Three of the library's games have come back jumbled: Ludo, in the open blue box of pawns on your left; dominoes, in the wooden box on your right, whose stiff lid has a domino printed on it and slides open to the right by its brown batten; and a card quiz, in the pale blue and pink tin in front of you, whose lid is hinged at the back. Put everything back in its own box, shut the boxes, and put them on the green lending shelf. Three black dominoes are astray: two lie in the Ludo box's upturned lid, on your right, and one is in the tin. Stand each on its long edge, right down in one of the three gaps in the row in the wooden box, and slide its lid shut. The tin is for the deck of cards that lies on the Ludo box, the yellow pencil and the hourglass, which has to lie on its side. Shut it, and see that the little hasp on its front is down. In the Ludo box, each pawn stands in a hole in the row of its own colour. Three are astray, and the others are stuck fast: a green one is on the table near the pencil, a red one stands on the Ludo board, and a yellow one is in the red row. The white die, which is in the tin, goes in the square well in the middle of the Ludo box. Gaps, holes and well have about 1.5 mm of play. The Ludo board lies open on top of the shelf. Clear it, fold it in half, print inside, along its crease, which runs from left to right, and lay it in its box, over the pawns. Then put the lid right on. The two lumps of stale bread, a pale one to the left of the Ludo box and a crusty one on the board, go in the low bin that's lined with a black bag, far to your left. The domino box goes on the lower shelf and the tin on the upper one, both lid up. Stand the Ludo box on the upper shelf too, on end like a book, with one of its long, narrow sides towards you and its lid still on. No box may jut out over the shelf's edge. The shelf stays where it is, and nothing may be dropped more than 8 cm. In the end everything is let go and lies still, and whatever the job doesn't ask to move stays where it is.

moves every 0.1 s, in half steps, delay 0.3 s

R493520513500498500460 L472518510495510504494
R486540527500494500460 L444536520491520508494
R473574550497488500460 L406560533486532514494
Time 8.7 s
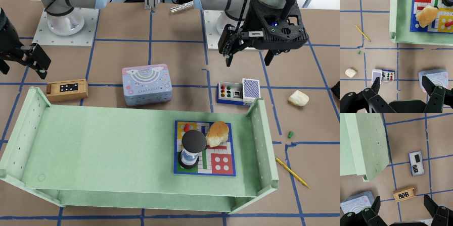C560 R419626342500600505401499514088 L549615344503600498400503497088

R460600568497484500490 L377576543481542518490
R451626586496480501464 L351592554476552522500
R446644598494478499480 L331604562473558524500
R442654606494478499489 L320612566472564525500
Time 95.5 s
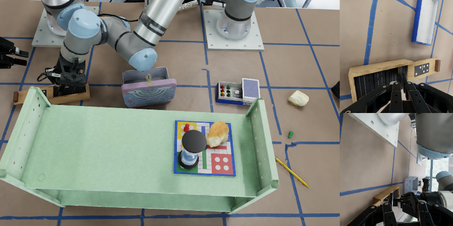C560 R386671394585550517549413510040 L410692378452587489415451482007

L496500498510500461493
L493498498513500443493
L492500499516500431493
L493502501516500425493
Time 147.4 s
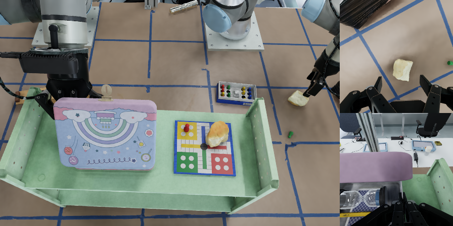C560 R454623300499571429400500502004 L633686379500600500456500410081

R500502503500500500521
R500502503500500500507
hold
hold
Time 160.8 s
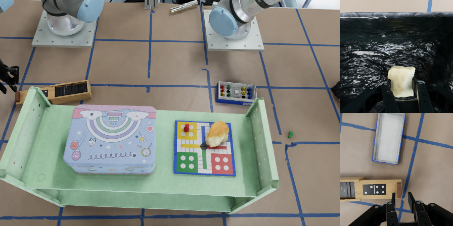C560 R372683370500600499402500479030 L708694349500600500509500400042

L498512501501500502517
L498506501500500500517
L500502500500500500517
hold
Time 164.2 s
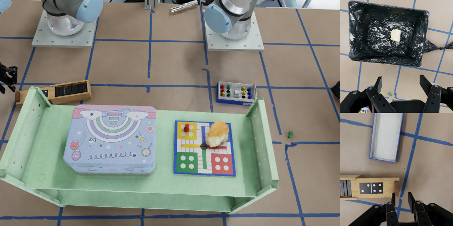C560 R371684371500600500402500478030 L679634342500600500523500403081

L299404455500478500500
L289436452500478500500
L282462450500478500500
L278480448500480500500
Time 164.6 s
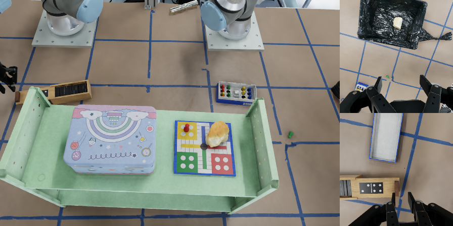C560 R371684371500600500402500478030 L658616337500600500531500405081

L274492449500480500500
L274500449501480502500
L274502449501480502500
L272502448501480502500
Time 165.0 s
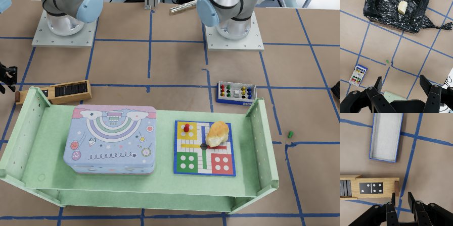C560 R371684371500600500402500478030 L633610330500600500540500408081

L272502448500480500500
L272504448500478500500
L272506448500478500500
L272506448500478500500
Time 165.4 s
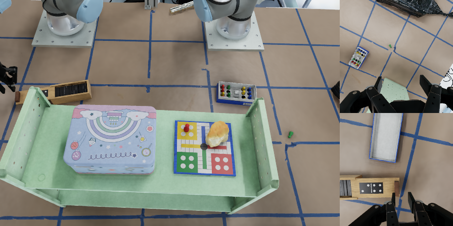C560 R371684371500600500402500478030 L605609324500600500547500412081

L272506448501480502500
L272506448501480502500
L272506448501480502500
L281512448501480502500
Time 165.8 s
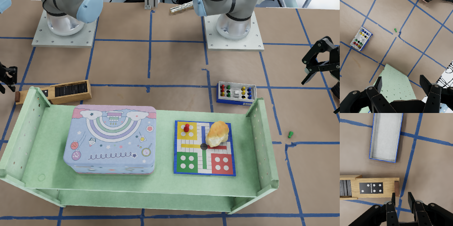C560 R371684371500600500402500478030 L578609317500600499555499416081

L288518451502480499500
L335536461502482499500
L379554472502484499500
L426548482502490499500
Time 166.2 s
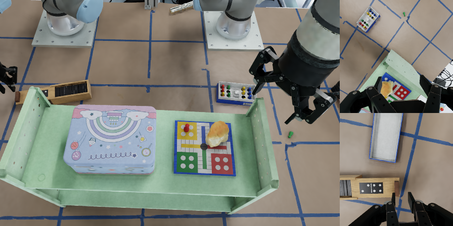C560 R371684371500600500402500478030 L551609311500600499562500421081

L458538490500494500500
L478526495
L490518498
L494514499
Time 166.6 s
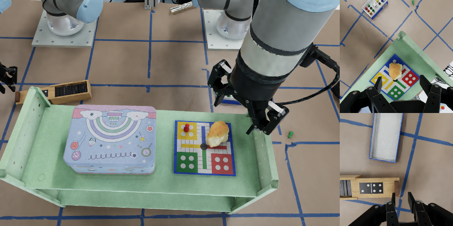C560 R371684371500600500402500478030 L535613307500600500567500426081

L497512500
L497510500
L499506498
hold
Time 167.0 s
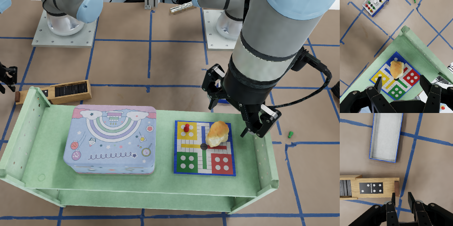C560 R371684371500600500402500478030 L533615307500600499567499426081

hold
hold
hold
L501496502
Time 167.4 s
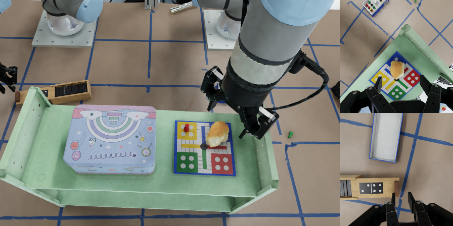C560 R371684371500600500402500478030 L533616307500600500567500426081

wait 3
L495522504500504500500
L489548506500508500500
L487568506500510500500
L487582506500510500500
L490582503500508500500
L493580503
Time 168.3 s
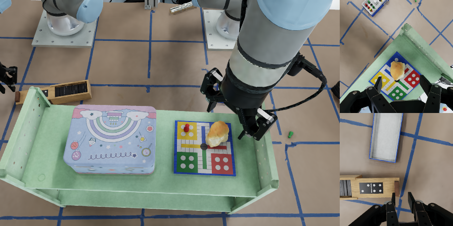C560 R371684371500600500402500478030 L533618307500600500567500425081

L497560503
L497540503
L498522501500500500460
L498510501500500500460
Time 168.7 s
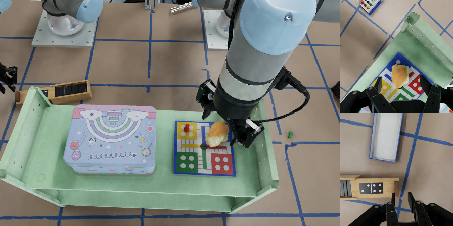C560 R371684371500600500402500478030 L531628307500600500564500423081

L498504501500500500460
hold
L498500501500500500460
L500500500500500500460
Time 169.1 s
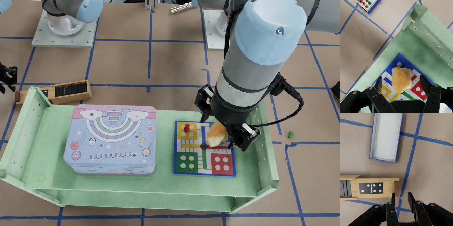C560 R371684371500600500402500478030 L531632307500600500564500423076

L500498500500500500460
L500498500500500500460
L500498500500500500465
L500498500500500500468
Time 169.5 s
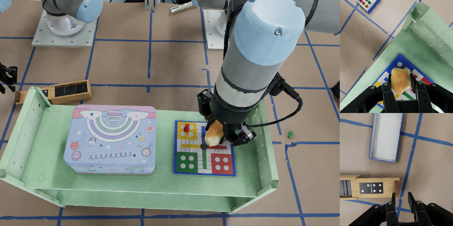C560 R371684371500600500402500478030 L531632308500600500564500423038

L500498500500500500468
L499498498500500500468
hold
hold
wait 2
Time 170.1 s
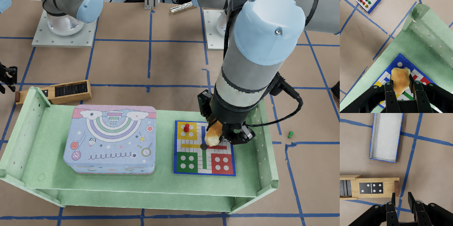C560 R371684371500600500402500478030 L531632308500600500564500423033

hold
L500504500
L500504500
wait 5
L501472502
L501442502
L501432546500502500490
L499430588500506500490
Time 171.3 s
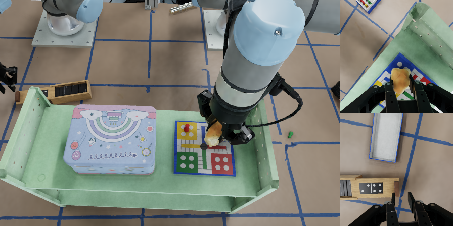C560 R371684371500600500402500478030 L531632307500600500564500423033

L499446642498510501490
L498462682498514501490
L505480707498516501490
L513492719498518501490
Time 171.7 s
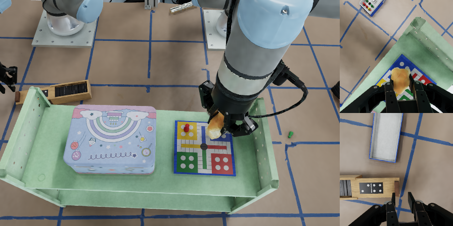C560 R371684371500600500402500478030 L531626312500600501563500422033

L555506705500520500490
L594518683500520500490
L642532637500520500490
L676540600499520498490
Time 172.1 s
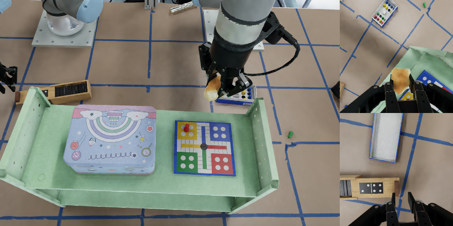C560 R371684371500600500402500478030 L532622335500600500558500418033

L698546566497520500490
L711550545497518500490
L718550534498518501490
L722552529500518500490
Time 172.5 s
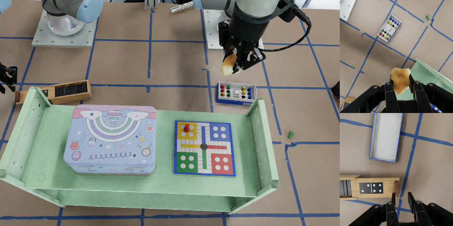C560 R371684371500600500402500478030 L547626353500600501551501414033

L722550526500518500490
L723550525500518500490
L723550525500518500490
L725550524500518500490
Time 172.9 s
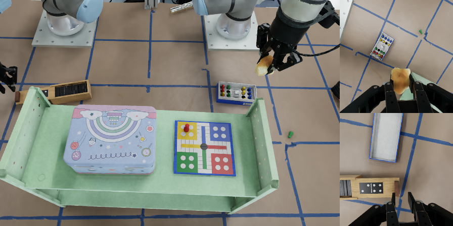C560 R371684371500600500402500478030 L573632357500600500544500410033

L725552524500518500490
L725554524500518500490
L726554525500516500490
L726554525500516500490
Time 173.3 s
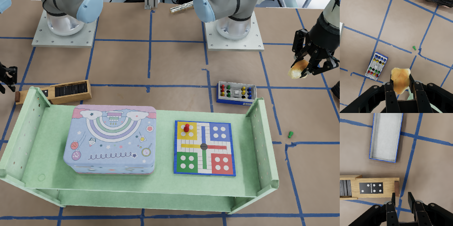C560 R371684371500600500402500478030 L599638360500600500537500407033

L726552525500516500490
L727552522499518498490
L727550522497518500490
L727550522497518500490
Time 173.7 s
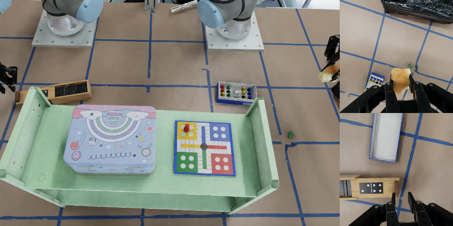C560 R371684371500600500402500478030 L626645362500600501530501405033

L728550524499518498490
L728552524500518500490
L728552524500518500490
L728552524500518500490
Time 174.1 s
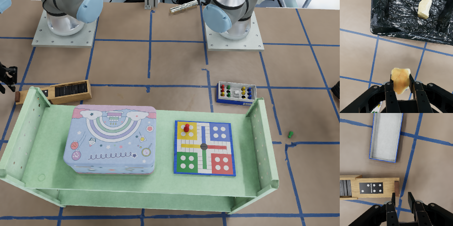C560 R371684371500600500402500478030 L653652365500600500523500403033

L724554522500516500490
L721558522499516498490
L673582517499512498490
L627608513499510498490
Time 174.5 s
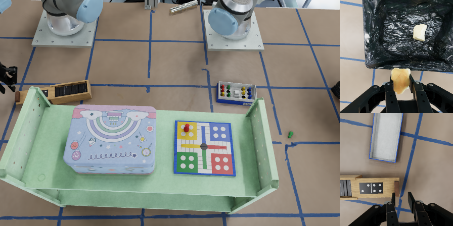C560 R371684371500600500402500478030 L680658367499600500516500401033

L577630510500506500490
L543644506
L521652504
L510656502
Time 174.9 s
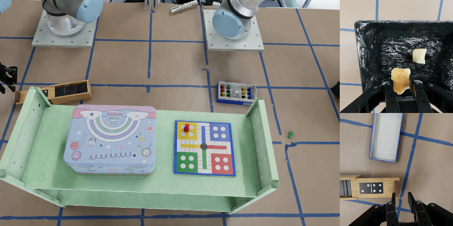C560 R371684371500600500402500478030 L702668370500600500511500401033

L504642502
L501626502
L501590502
L501556502
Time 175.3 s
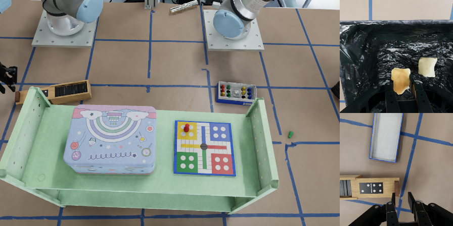C560 R371684371500600500402500478030 L706686370500600500509500400033

L501530502500500500517
L501514502500500500517
L501506502500500500517
L501502502500500500517
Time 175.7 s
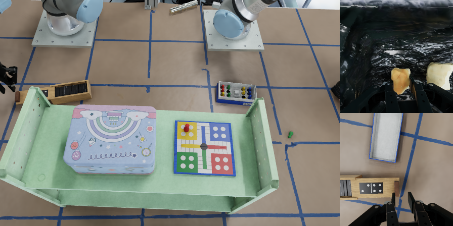C560 R371684371500600500402500478030 L706698370499600500509500400033

L500502500500500500516
hold
hold
hold
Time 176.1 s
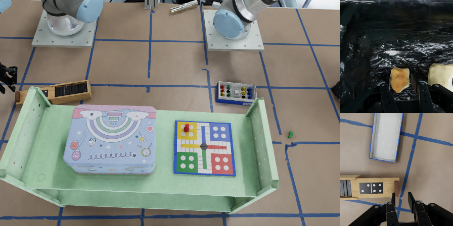C560 R371684371500600500402500478030 L706699370499600500509500400049

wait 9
L501470502
L501442502
L503400500
L504366499
L504344499
L503332500
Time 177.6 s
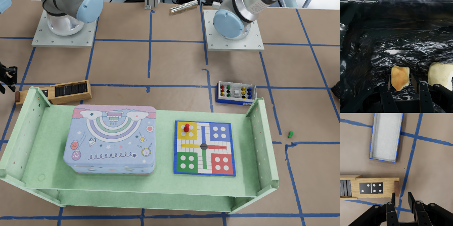C560 R371684371500600500402500478030 L706697370499600500509500400050

L477340490502494493477
L449350482506488488477
L400390462511476478477
L358426445516466469490
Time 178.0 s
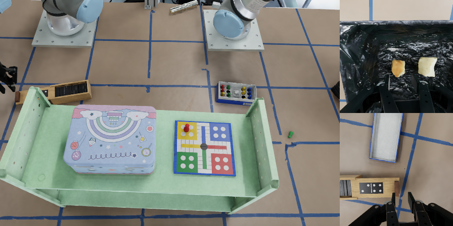C560 R371684371500600500402500478030 L706680370499600500510500400050

L326458435519460464487
L307478427521454460500
L299496426523452458500
L295508424523450456500
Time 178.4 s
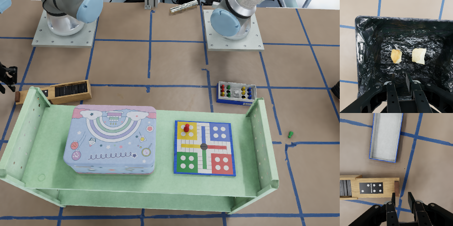C560 R371684371500600500402500478030 L696666366506600505518504402027

L296530426525450454500
L297548427525450454500
L304574430525450454500
L308592431525450454500
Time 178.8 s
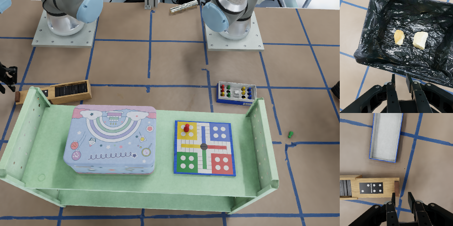C560 R371684371500600500402500478030 L672665357520596518538509408027

L314602432523452456500
L317610432523452456500
L325610436523454458500
L333608440523456458500
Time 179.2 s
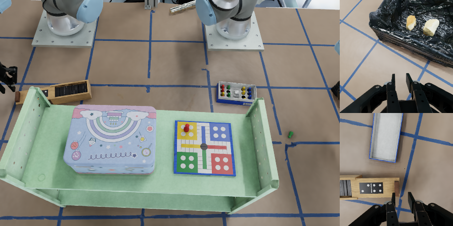C560 R371684371500600500402500478030 L648673348532589534558509419027

L358592448519462464500
L381578458516468469500
L419554470511478478500
L449534482507486487500
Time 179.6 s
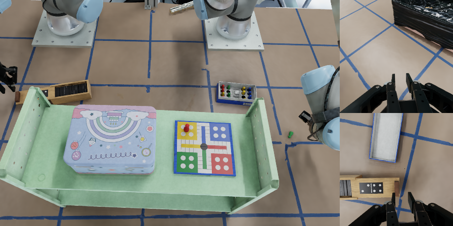C560 R371684371500600500402500478030 L627686340538578549574505433027

L473518489504494492500
L488510494
L495504497
hold
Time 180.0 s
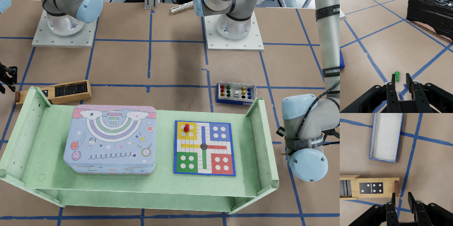C560 R371684371500600500402500478030 L615694336540571557581501442027

hold
hold
hold
hold
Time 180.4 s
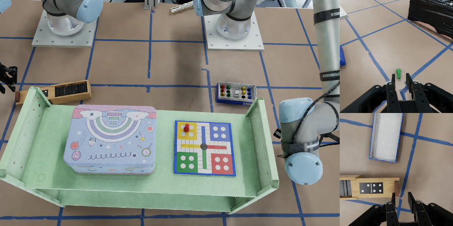C560 R371684371500600500402500478030 L614694336541570558582500442027

L501516507500498503500
L501532514500496503500
L506538521
L509540524
L509532521
L509524518
L506516513
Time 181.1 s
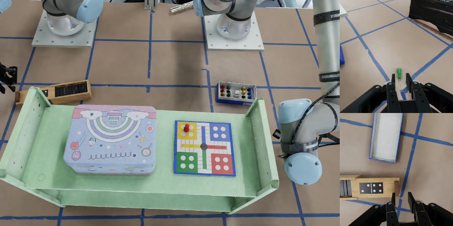C560 R371684371500600500402500478030 L614697337540571558582500443027

L505510509
L502506506502500499474
L501504504502500499474
L500502503500500500474
